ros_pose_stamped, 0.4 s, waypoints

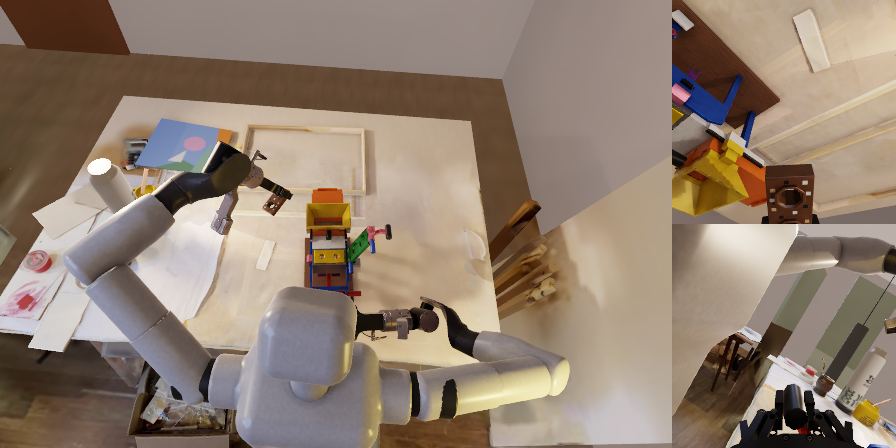R 189 -29 159, -20 95 24, 86 6 50, 19. L 509 136 277, 39 -36 -85, 55 83 -9, 39. Camera -195 -36 1152, 57 1 -82, 6 -100 3
right_pose: {position: {x: 0.1891, y: -0.0289, z: 0.1592}, orientation: {x: -0.247, y: -0.567, z: -0.639, w: 0.457}}
right_gripper: {position: 0.0189}
left_pose: {position: {x: 0.5087, y: 0.1358, z: 0.2767}, orientation: {x: 0.264, y: 0.924, z: -0.122, w: 0.248}}
left_gripper: {position: 0.0390}

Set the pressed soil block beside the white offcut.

right_gripper: {position: 0.0064}
left_pose: {position: {x: 0.5152, y: 0.1723, z: 0.1117}, orientation: {x: 0.135, y: 0.973, z: -0.055, w: 0.177}}
left_gripper: {position: 0.0267}
